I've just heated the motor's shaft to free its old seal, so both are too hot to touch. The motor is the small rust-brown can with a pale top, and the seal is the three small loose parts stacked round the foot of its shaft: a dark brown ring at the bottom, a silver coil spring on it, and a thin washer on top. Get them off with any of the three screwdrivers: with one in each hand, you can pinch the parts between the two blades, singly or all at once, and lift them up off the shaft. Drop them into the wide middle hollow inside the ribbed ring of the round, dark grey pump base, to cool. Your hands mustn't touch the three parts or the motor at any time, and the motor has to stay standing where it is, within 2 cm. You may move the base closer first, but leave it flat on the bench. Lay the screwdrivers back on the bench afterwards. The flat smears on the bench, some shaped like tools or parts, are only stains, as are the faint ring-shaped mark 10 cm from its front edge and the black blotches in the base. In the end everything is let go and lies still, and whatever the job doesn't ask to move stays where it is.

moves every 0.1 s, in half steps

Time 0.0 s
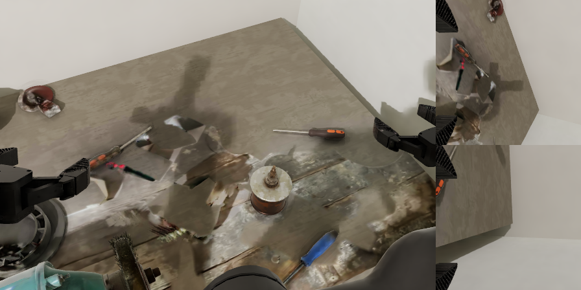C552 R594664404467530589594501535106e637653264 L439628345518557580598497481105e453620229

L485528500488498502500
L470554498477494503500
L472554499477494503500
L472554499477494503500
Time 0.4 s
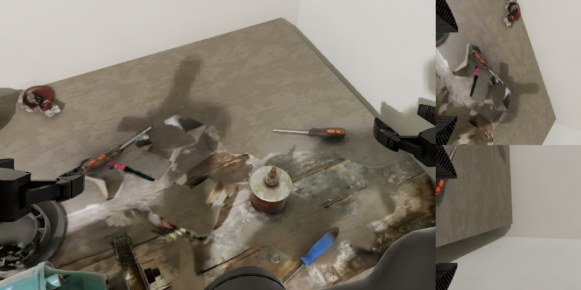C552 R594664404467530589594501535106e637653264 L434637345514568572599497484105e449616231

L466562498472494503500e465452520
L472552499476496501500e469452517
L471556496475494502500
L467564497472492503500
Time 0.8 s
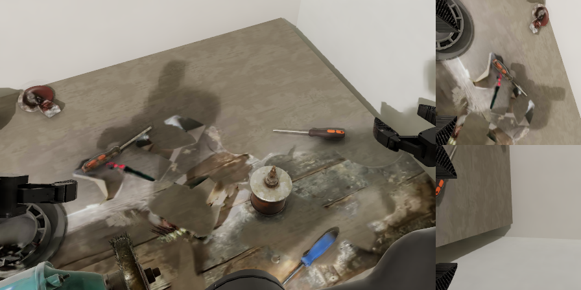C552 R594664404467530589594501535106e637653264 L428647345510579561599497489105e443608236

L474552500478496501500
L472552499478496501500
L466560498474494504500e473444543
L470552498477494503500e476444540
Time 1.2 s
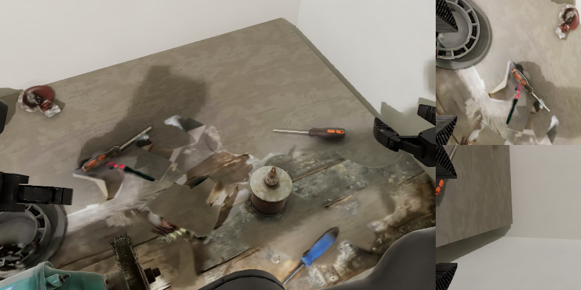C552 R594664404467530589594501535106e637653264 L422659345506589545600497494105e437598245

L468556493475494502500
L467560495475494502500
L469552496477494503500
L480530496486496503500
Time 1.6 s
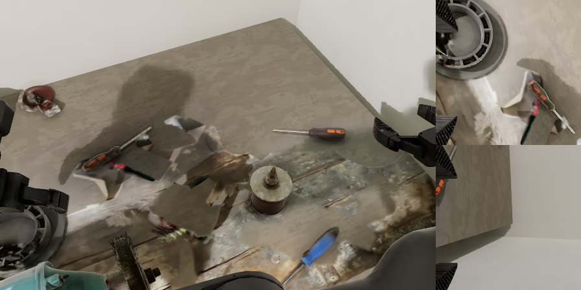C552 R594664404467530589594501535106e637653264 L416669345503595531600498498105e434587256

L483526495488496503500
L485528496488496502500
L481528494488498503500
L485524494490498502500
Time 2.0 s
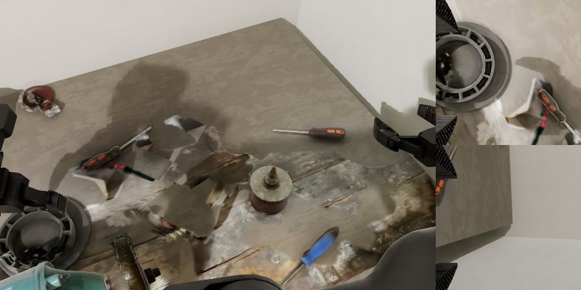C552 R594664404467530589594501535106e637653264 L414674345501597525600499500105e433582262

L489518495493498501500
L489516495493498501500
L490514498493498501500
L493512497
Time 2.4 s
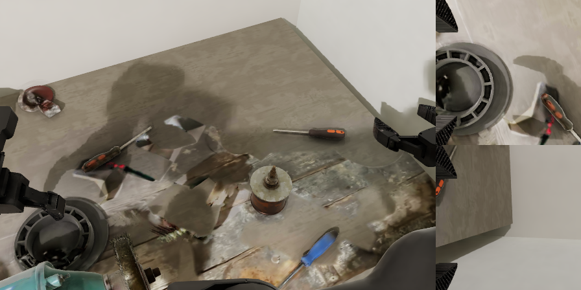C552 R594664404467530589594501535106e637653264 L412677345501598520600499501105e433578267

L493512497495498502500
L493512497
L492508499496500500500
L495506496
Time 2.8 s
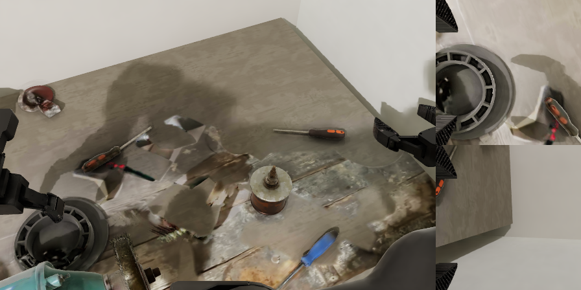C552 R594664404467530589594501535106e637653264 L411679344500599517600500502105e434577270

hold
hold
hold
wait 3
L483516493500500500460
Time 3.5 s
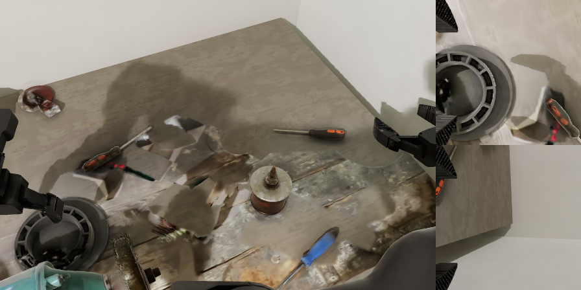C552 R594664404467530589594501535106e637653264 L410679344500599517600499501103e434577271

L471528486500500500460
L468530478499500502460
L477524483499500502462
L487522490500498500478
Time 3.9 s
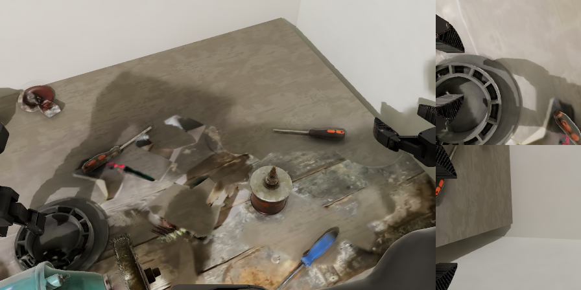C552 R594664404467530589594501535106e637653264 L405685341500599517600500501055e434578270

L493522495500500500488
L495520496
L497516497
L499514497
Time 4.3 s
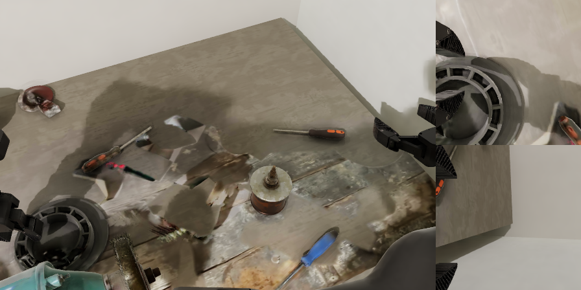C552 R594664404467530589594501535106e637653264 L405688341500598517600500501047e434579271

L498508499
L496508498
L498510499
L501510498
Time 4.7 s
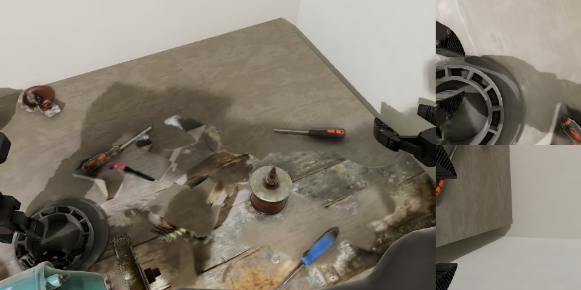C552 R594664404467530589594501535106e637653264 L405690341500598517600500501047e434579272

L498508499
L497504501
hold
hold
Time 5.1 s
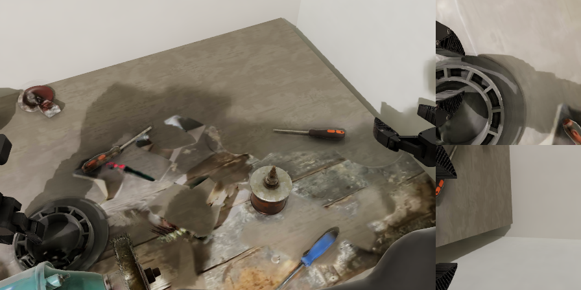C552 R594664404467530589594501535106e637653264 L404691341500599517600500501047e434579273

hold
L500502500500500500460
L500504500500500500460
L500502500500498500465
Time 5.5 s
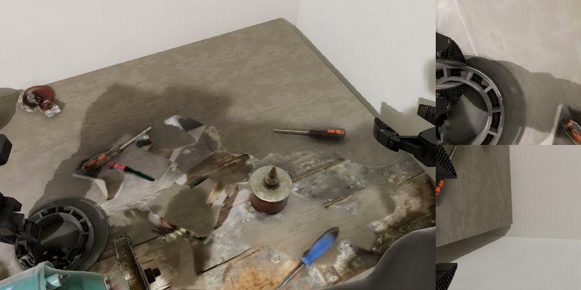C552 R594664404467530589594501535106e637653264 L404691341500599517600500502026e434579273

L500502500500500500475
L501502498500500500475
L501502498500500500475
L501490498
L501478498
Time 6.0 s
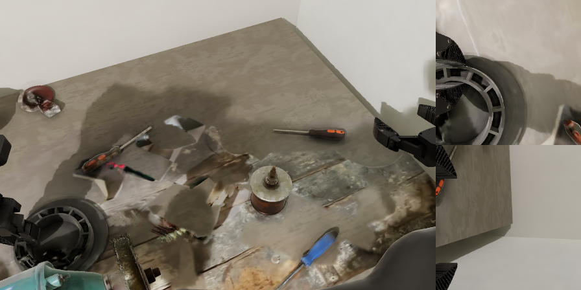C552 R594664404467530589594501535106e637653264 L404690340500599516600500502026e434579272

L507460509
L515450520
L511464520
L505484513
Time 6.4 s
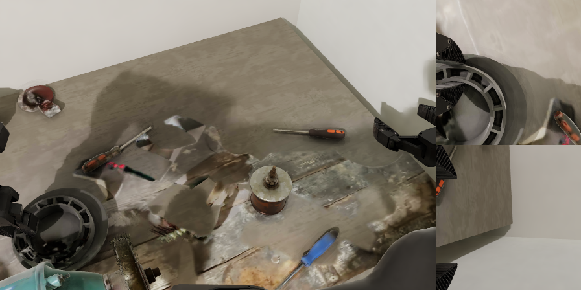C552 R594664404467530589594501535106e637653264 L406684341500599517600500502025e434578271

L502496505
L502496505
L502496505
L500496504
L500496504
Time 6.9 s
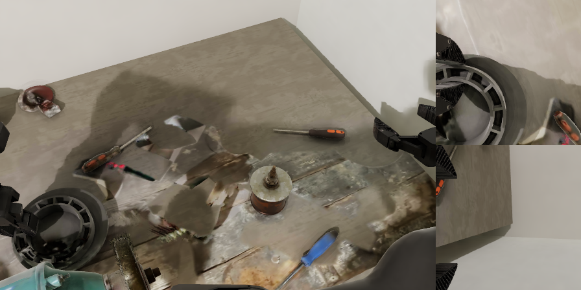C552 R594664404467530589594501535106e637653264 L406684341500599517600500502025e434578270

L501498503
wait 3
L522496514500502500490
L545492526500504500490
L559494534500508500490
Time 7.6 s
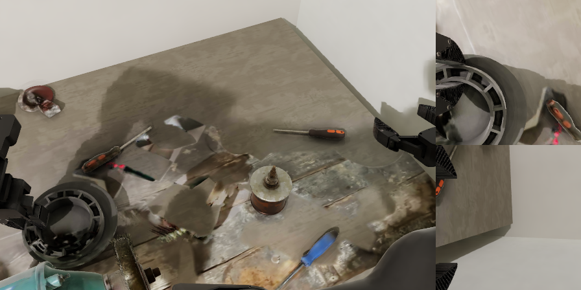C552 R594664404467530589594501535106e637653264 L411683345500598517600500501025e434577272

L560498532500508500490
L559500530498506499490
L560500532497506501490
L561500535499508502490
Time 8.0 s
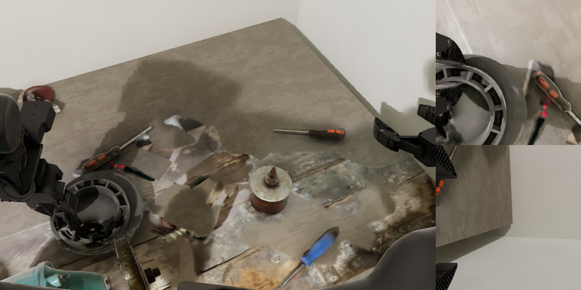C552 R594664404467530589594501535106e637653264 L423682352501599517600500497025e435575278

L560502532500508500490
L556502533500506500490
L556502537500506500490
L555502539500508500490
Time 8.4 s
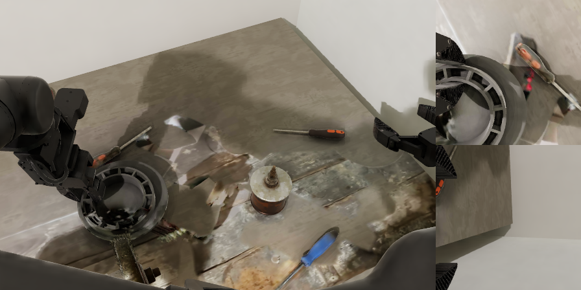C552 R594664404467530589594501535106e637653264 L437682360502598517600500491025e438573286

L551504544499508502490
L549504549499506502490
L544502549500506500490
L542502549500506500490
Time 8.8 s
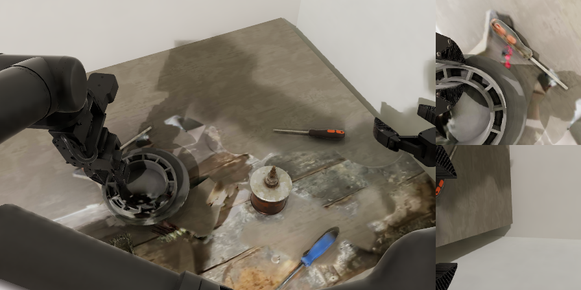C552 R594664404467530589594501535106e637653264 L447682370503598517599500486025e442571297

L544502549499506502490
L544502549499508502490
L543502551500508500490
L545504552500506500490
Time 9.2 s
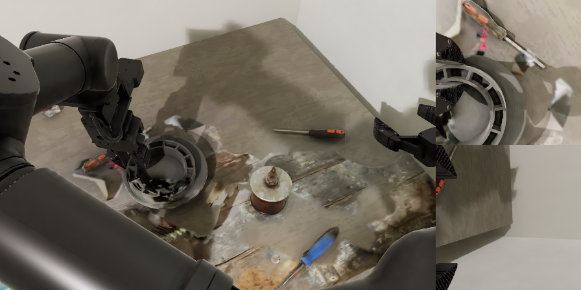C552 R594664404467530589594501535106e637653264 L456682379503599517598500481025e448571307

L544502549500506500490
L544502549500506500490
L543502551499506502490
L544502549500506500490
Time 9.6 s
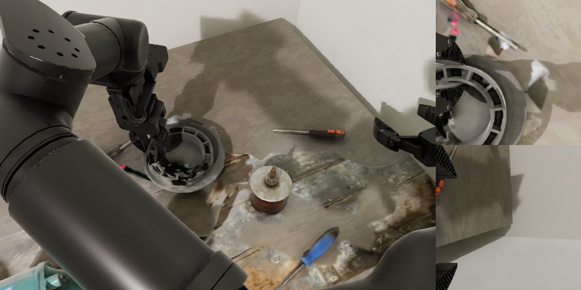C552 R594664404467530589594501535106e637653264 L467682391504599516597500476025e458572318

L547504547500506500490
L551506544
L551506539500504500490
L552508531500506500490
